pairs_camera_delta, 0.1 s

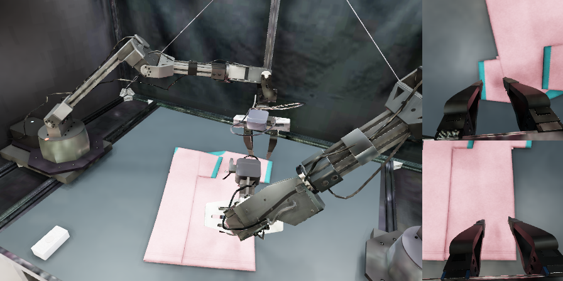R 59 182 663, -1 28 96, 100 7 -1, 37. L 140 40 846, -1 97 24, -97 -7 25, 33. Camera 588, 2 -82 -57

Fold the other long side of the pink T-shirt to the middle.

R: position x=+8 y=+5 z=-1 rotation rx=+1.0 ry=+0.9 rz=-1.8 grip=+1 | L: position x=+5 y=+6 z=+11 rotation rx=-1.0 ry=-0.3 rz=-1.4 grip=-1
